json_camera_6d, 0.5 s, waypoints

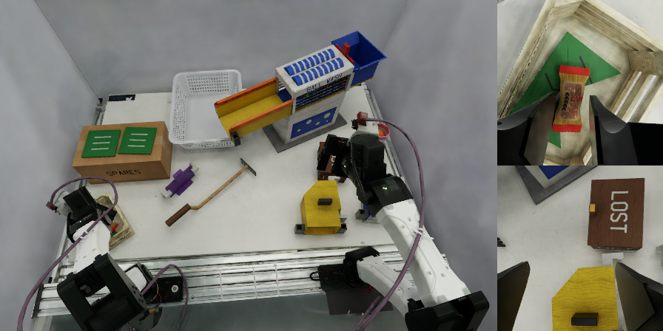R 248 -20 841, -6 -45 89, 98 14 14, 84. L -464 178 934, -51 7 86, 41 -86 31, 34. Camera 932, -1 -51 -86
{"right": {"position": [0.248, -0.020, 0.841], "rotation": [0.188, -0.881, -0.433, 0.980, 0.143, 0.137], "gripper": 0.084}, "left": {"position": [-0.464, 0.178, 0.934], "rotation": [-0.760, -0.506, -0.408, 0.408, -0.860, 0.307], "gripper": 0.034}}

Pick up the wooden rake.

{"right": {"position": [0.226, -0.021, 0.842], "rotation": [0.049, -0.916, -0.398, 0.987, -0.017, 0.161], "gripper": 0.084}, "left": {"position": [-0.462, 0.133, 0.866], "rotation": [-0.745, -0.528, -0.408, 0.438, -0.848, 0.299], "gripper": 0.035}}
